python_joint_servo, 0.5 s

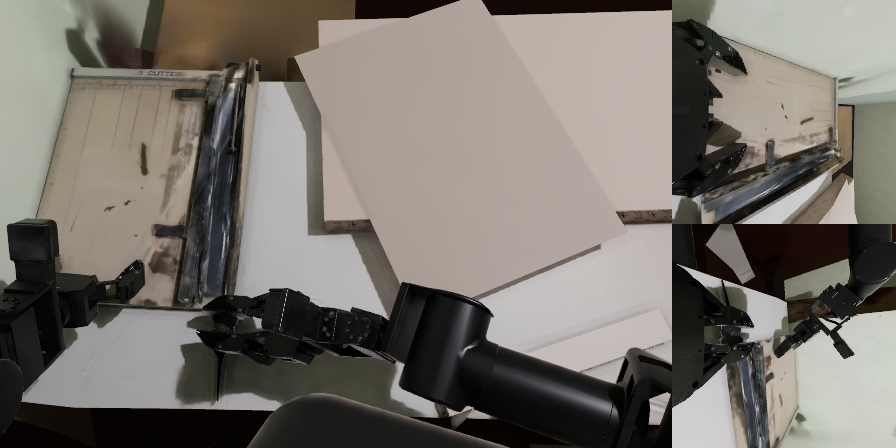R joints -32 -22 78 -95 -25 14 12, 286 219 48, 10 91 -41, 99 -11 1, 0. L joints 25 32 17 -118 38 51 2, 384 399 10, 66 -1 -76, -2 -100 0, 82. Camera 145 35 838, 35 2 -94, 5 -100 0
right.servo_j([-0.553, -0.388, 1.355, -1.662, -0.436, 0.240, 0.214])
right.gripper.move(0.000)
left.servo_j([0.428, 0.563, 0.300, -2.066, 0.656, 0.898, 0.028])
left.gripper.move(0.082)

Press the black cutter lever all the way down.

right.servo_j([-0.552, -0.383, 1.359, -1.635, -0.434, 0.222, 0.231])
